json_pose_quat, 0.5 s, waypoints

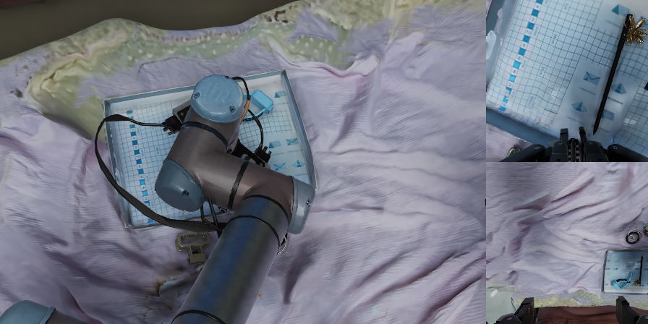R 375 -333 456, 48 2 -88, 0 100 2, 88. L 602 57 91, -6 10 -99, 39 -91 -11, 13. Camera 126 94 1396, 36 -8 -93, -21 -98 0
{"right": {"position": [0.375, -0.333, 0.456], "rotation": [0.249, 0.003, 0.968, 0.011], "gripper": 0.088}, "left": {"position": [0.602, 0.057, 0.091], "rotation": [0.055, -0.978, -0.200, 0.018], "gripper": 0.013}}

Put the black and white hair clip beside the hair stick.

{"left": {"position": [0.642, 0.069, 0.083], "rotation": [0.048, -0.998, -0.021, 0.018], "gripper": 0.000}}
